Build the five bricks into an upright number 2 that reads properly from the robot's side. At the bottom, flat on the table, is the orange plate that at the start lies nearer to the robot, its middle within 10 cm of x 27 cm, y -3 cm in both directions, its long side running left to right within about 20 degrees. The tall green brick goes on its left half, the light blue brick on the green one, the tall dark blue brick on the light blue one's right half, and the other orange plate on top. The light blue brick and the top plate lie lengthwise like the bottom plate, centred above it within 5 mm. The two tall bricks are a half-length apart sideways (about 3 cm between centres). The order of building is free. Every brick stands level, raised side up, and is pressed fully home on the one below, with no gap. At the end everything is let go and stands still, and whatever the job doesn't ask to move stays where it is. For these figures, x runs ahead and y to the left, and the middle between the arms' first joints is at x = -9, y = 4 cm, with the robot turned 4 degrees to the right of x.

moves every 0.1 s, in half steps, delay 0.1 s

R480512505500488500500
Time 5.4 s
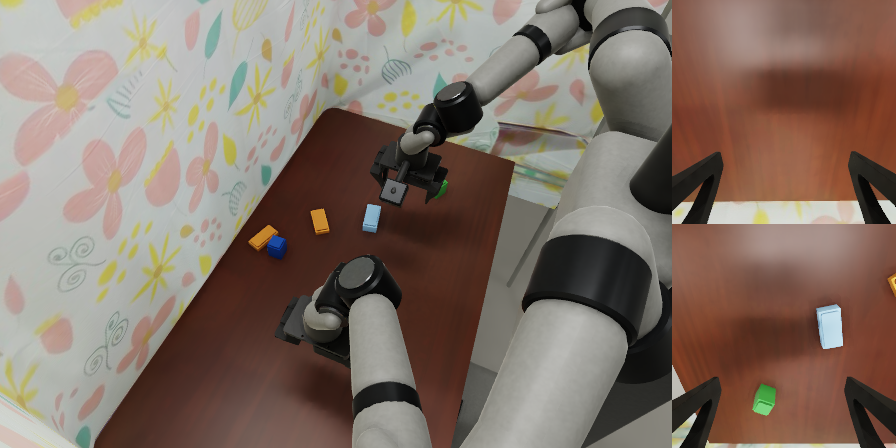C554 R534695409501600501409501542089e603607437 L495693325500600498592499460089e521605255

R456524509500474500500
R439536517501472502491
R435538512501476502491
R439532510501480502495
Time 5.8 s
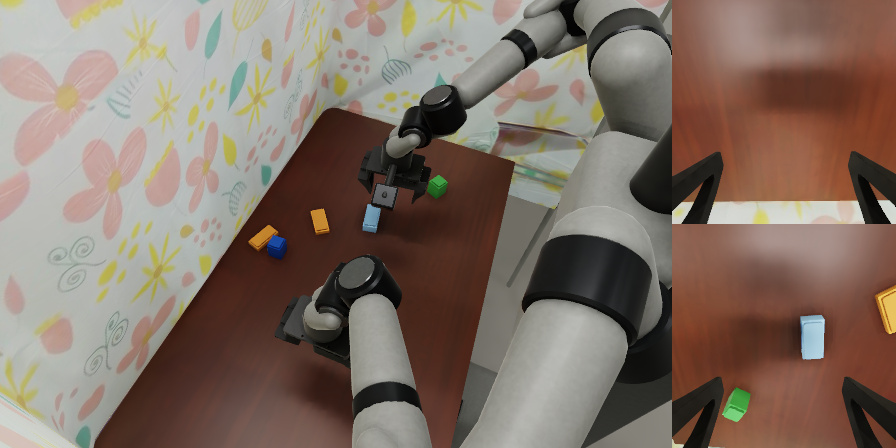C554 R524700412501600501404500527080e598611437 L495693325500600498592499460089e521605255

R440532508498480501496e454526497
R437536511498478501500
R436534514501478502500
R432532509501478502495
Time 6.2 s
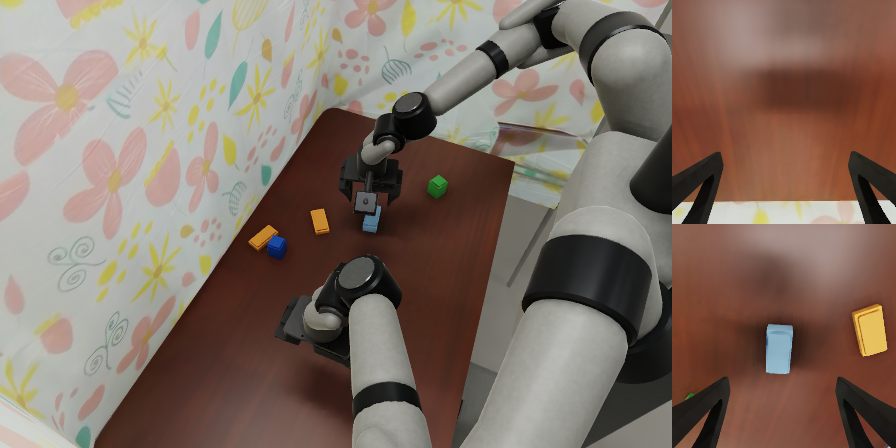C554 R513707415500600500401500512076e590617436 L495693325500600498592499460089e521605255

R433536509500478500495
R437538507500480500500
R437538507498480501495
R439536506498480501495
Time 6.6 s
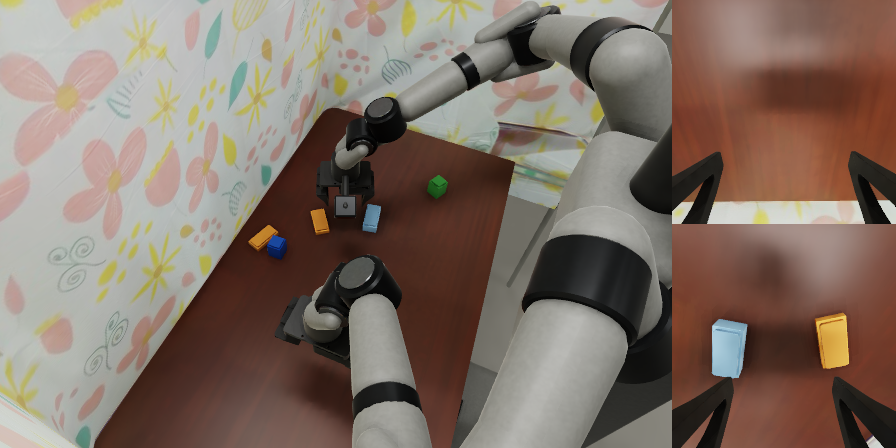C554 R501714418500600500400500498070e581624434 L495693325500600498592499460089e521605255

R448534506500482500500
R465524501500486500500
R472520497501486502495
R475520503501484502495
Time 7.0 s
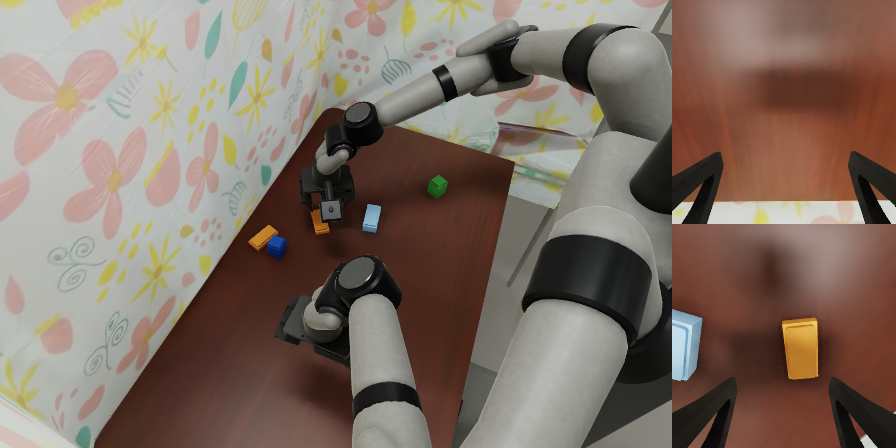C554 R493720419500600500401500487065e574629431 L495693325500600498592499460089e521605255

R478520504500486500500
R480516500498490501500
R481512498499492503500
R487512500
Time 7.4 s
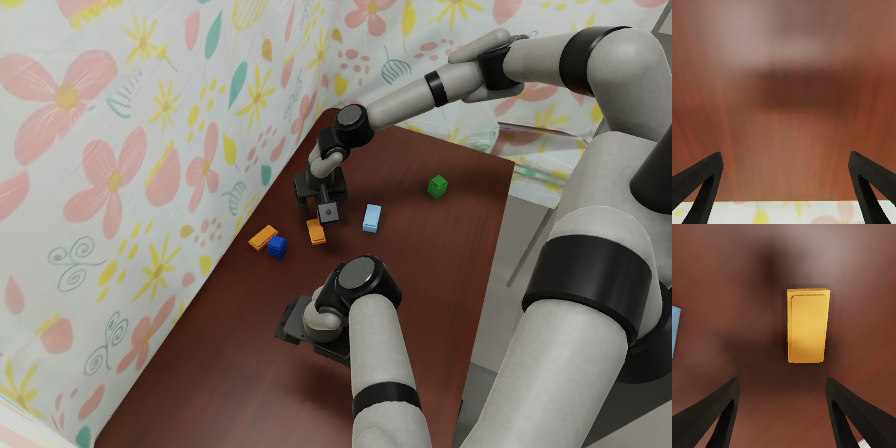C554 R490723420501600500402500479062e571631429 L495693325500600498592499460089e521605255

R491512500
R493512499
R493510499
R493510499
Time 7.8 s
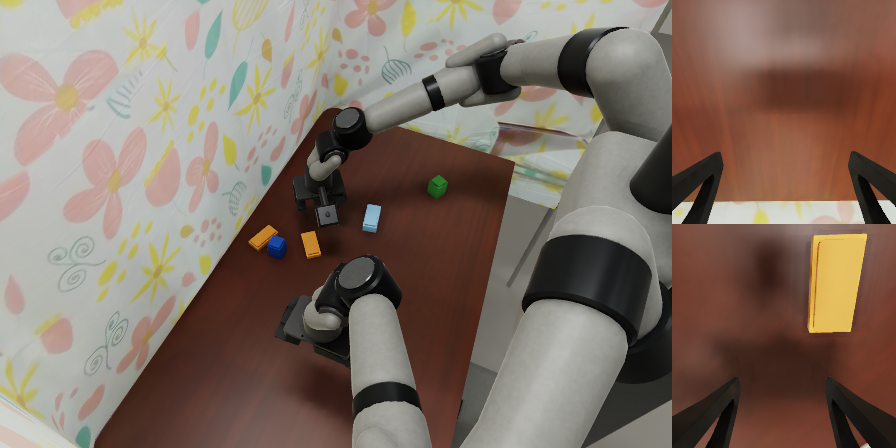C554 R490725420500600500402500478062e571633428 L495693325500600498592499460089e521605255

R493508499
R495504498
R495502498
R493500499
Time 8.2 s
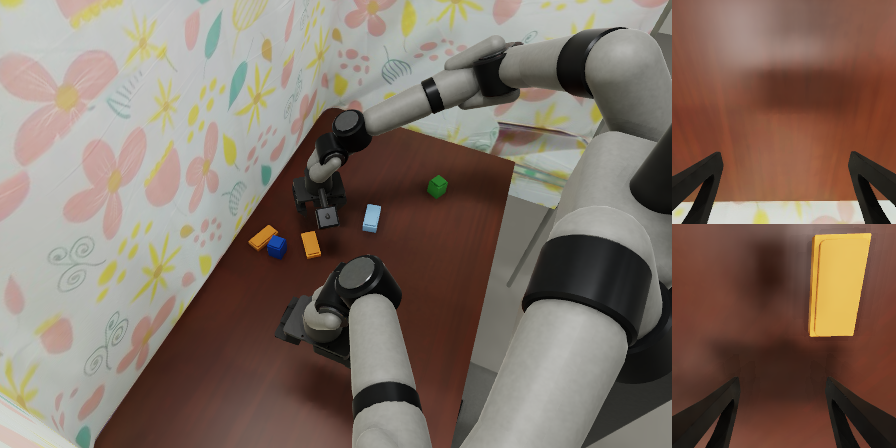C554 R490726420500600500402500478062e570634428 L495693325500600498592499460089e521605255

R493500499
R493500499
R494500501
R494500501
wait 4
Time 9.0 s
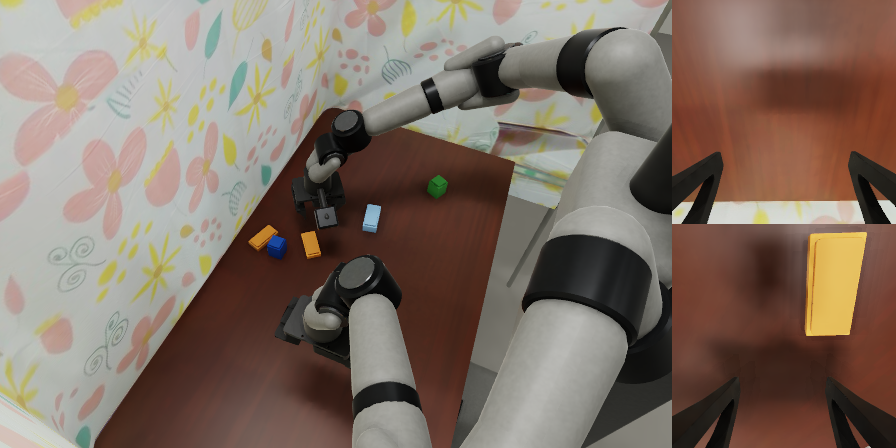C554 R489726420500600500402500478062e570634428 L495693325500600498592499460089e521605255

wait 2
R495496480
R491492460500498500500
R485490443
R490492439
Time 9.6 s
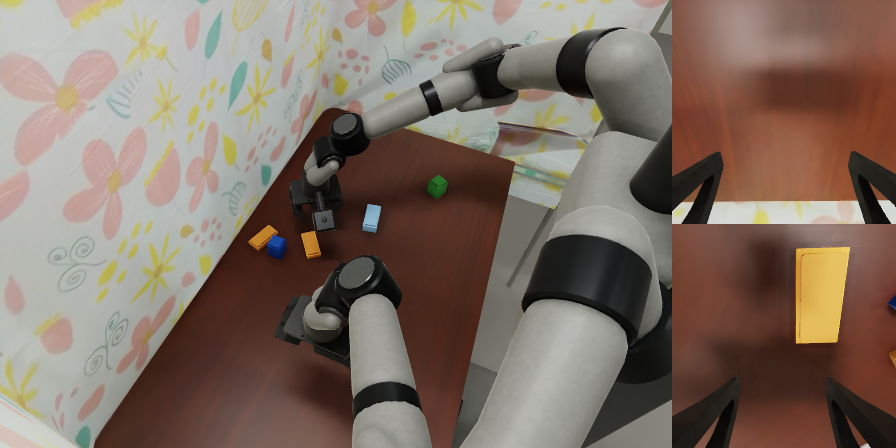C554 R488726414499600500402499478062e569634427 L495693325500600498592499460089e521605255

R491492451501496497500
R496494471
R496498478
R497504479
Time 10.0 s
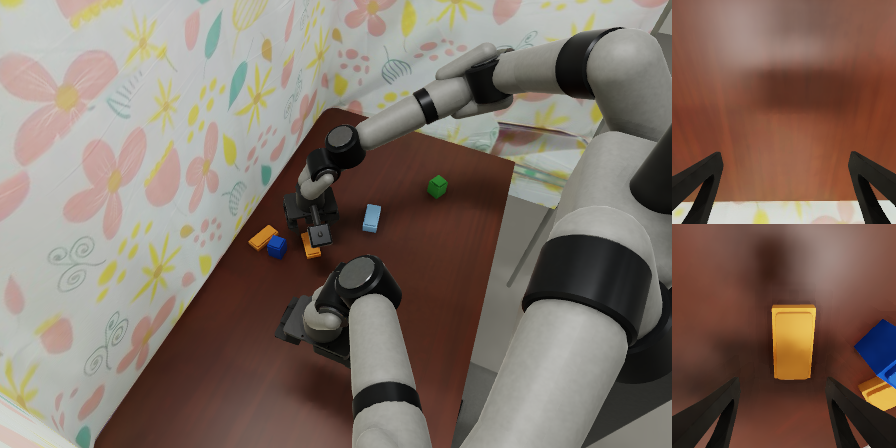C554 R486725407500600500403500477062e566635425 L495693325500600498592499460089e521605255

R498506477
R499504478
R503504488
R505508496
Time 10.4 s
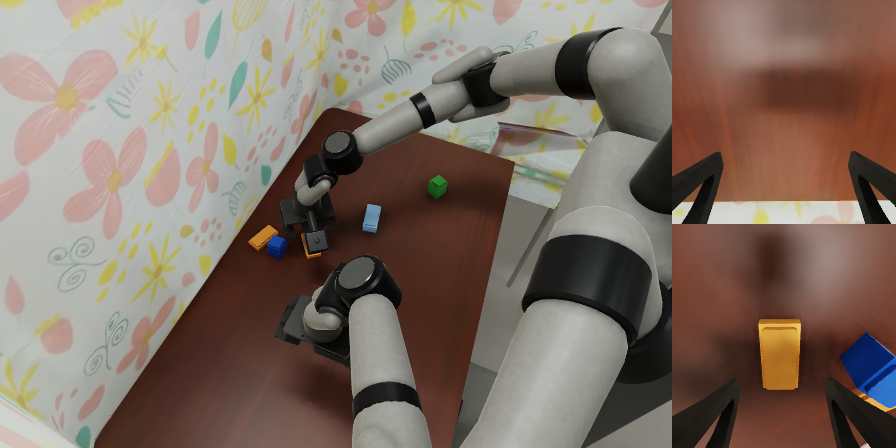C554 R484725404499600500403499476062e565636424 L495693325500600498592499460089e521605255

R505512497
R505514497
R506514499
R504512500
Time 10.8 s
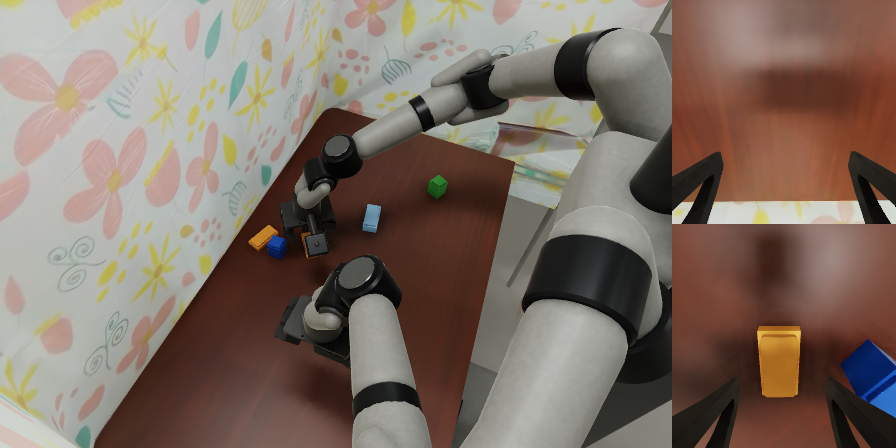C554 R484727404500600500403500476062e565637423 L495693325500600498592499460089e521605255

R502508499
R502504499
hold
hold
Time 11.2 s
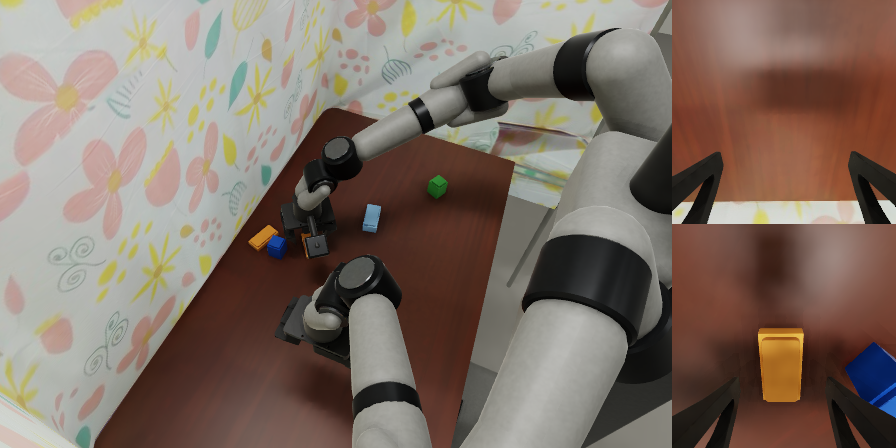C554 R484727404500600500403500477062e565638423 L495693325500600498592499460089e521605255

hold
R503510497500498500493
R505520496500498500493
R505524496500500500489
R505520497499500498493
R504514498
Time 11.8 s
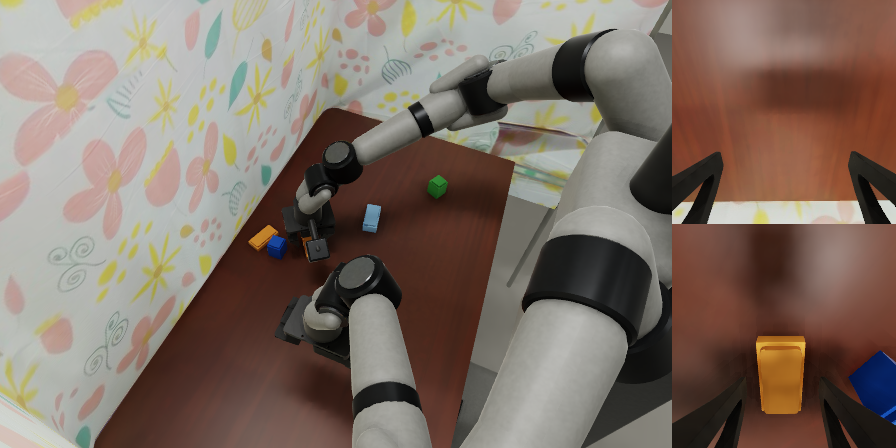C554 R485731403500600500403500476047e564639422 L495693325500600498592499460089e521605255

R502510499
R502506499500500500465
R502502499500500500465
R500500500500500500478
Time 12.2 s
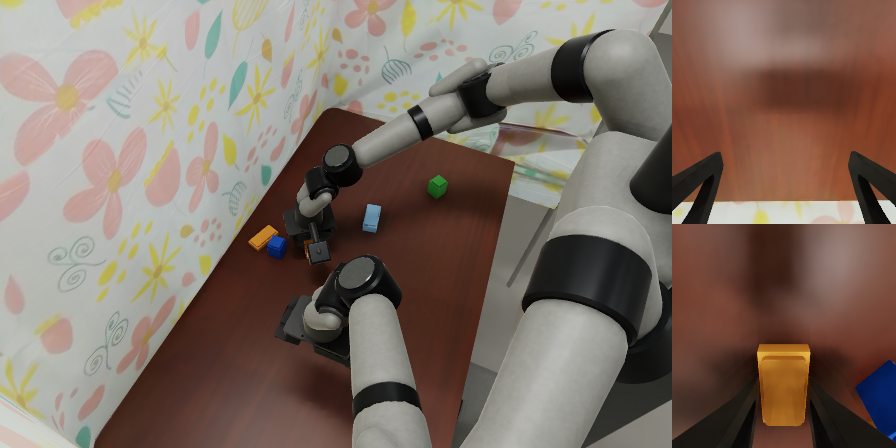C554 R485732403500600500403500476031e564640422 L495693325500600498592499460089e521605255

R500500500500500500483
R500500500500500500483
R500500500500500500483
R503486497
R506472495
R518466483500514500490
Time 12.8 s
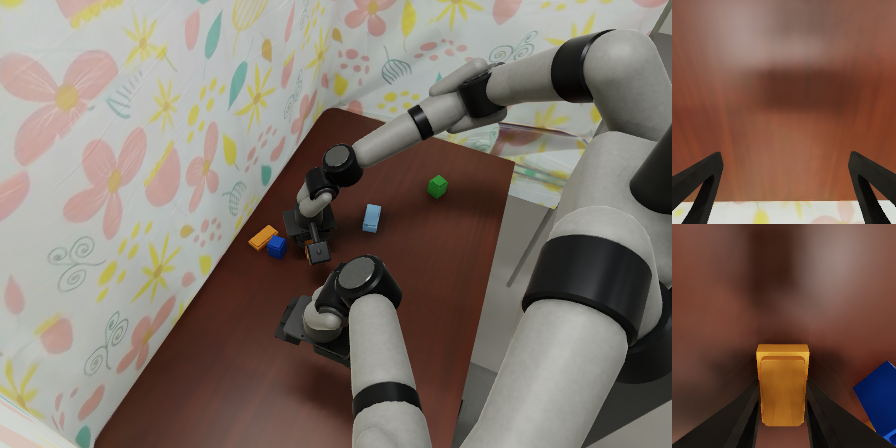C554 R485730401499600499403499475031e565639422 L495693325500600498592499460089e521605255

R529464482502530499490
R547476468499534498490
R554484460498534496490
R555494457498532496490
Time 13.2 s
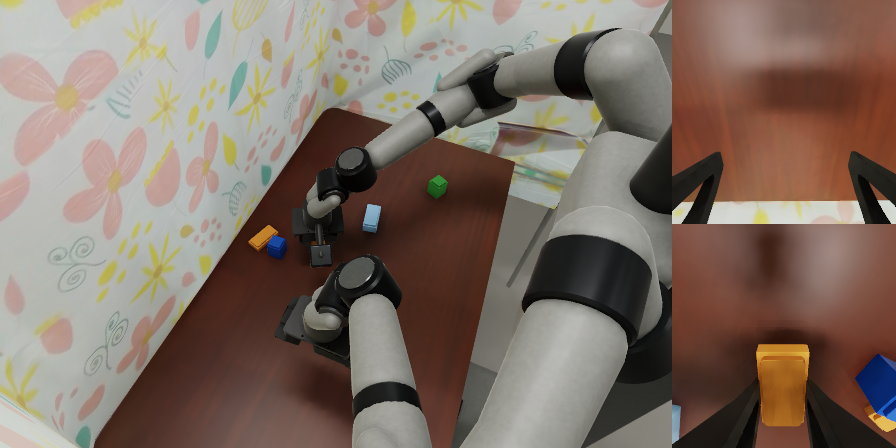C554 R492724395499600500400499497031e569637425 L495693325500600498592499460089e521605255

R548498460499530498490
R539504469499522498490
R531506477499520498490
R525506482499522498490
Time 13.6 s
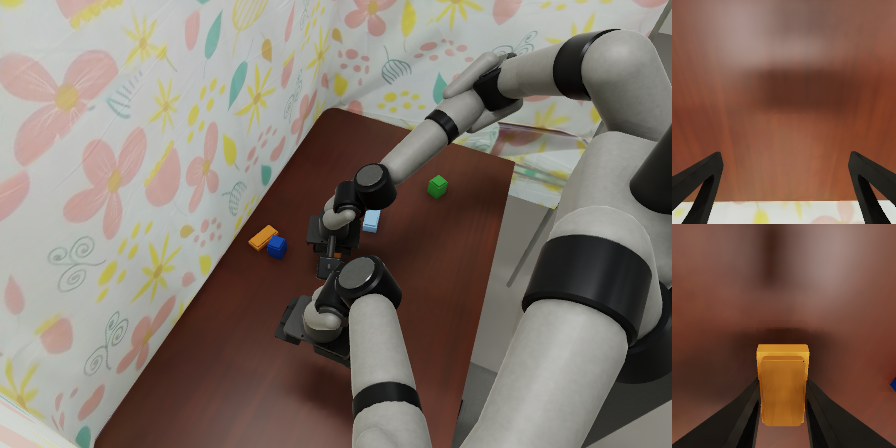C554 R498724390499600501401499514031e571639425 L495693325500600498592499460089e521605255

R525506478497520497490
R518506483497512497490
R513506485497514499490
R512510488499518498490
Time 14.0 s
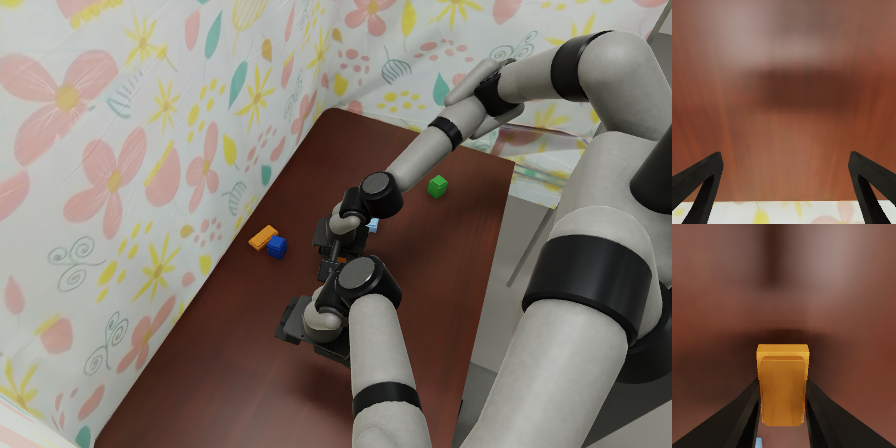C554 R501725388499600501403499526031e571642425 L495693325500600498592499460089e521605255

R513512485497518499490
R509508487497514499490
R506508493497510499490
R500506496
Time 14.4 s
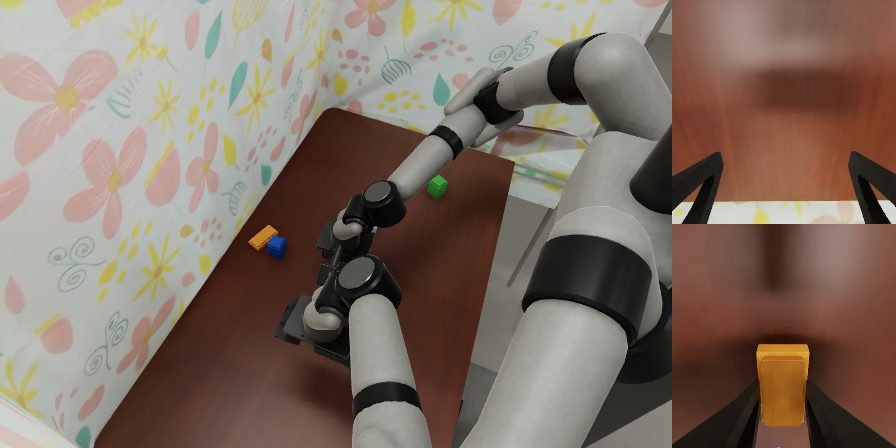C554 R503728386500600501406499534031e571645423 L495693325500600498592499460089e521605255

R501508497
R502508499
R502504499
hold
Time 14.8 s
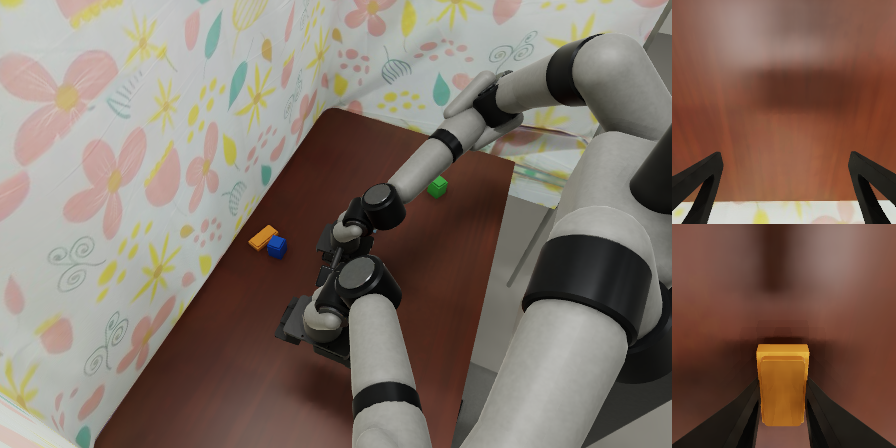C554 R503729386500600500406500535031e571646423 L495693325500600498592499460089e521605255

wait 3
R500506500
R500510500
R503514501
R504510498
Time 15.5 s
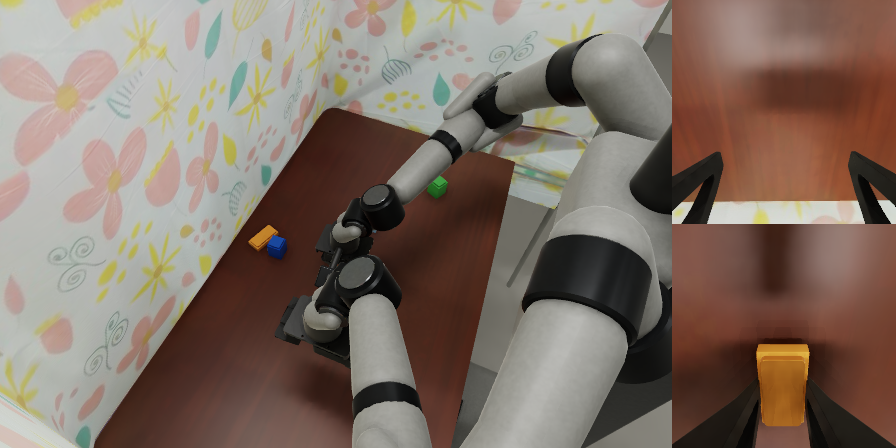C554 R503730386500600500407500536031e571646422 L495693325500600498592499460089e521605255

R499508498
R498510501
R500508500
R502508499
